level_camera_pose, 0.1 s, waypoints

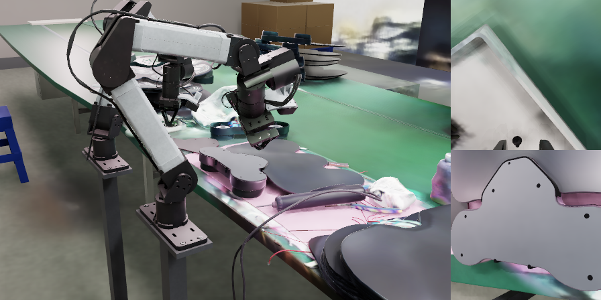R 61 350 1070, 6 75 66, 38 59 -71, 98. L -191 495 1585, -8 100 -3, -1 -3 -100, 16. Camera 526, 0 35 94, 100 0 0
R515587517506575566538559429098 L452624646492600497499497400016

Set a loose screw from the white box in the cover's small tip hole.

R515588517506575566538559429098 L451622647489599499502499400016
